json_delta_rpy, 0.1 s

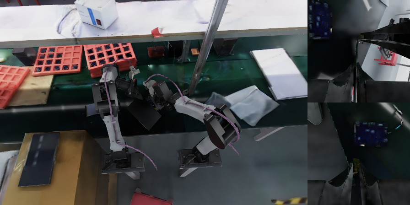R 297 20 85, 52 42 -74, 63 -77 1, 10. L 329 98 113, -12 -87 -47, -47 -37 80, 3. Camera -173 44 943, 49 -2 -87, -6 -100 -1

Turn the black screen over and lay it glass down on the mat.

{"right": {"position": {"x": 0.1, "y": 0.0, "z": 0.5}, "grip": 0.00}, "left": {"position": {"x": -0.9, "y": -0.6, "z": -2.0}, "rotation": {"roll": 0.4, "pitch": 0.1, "yaw": -0.6}, "grip": 0.00}}
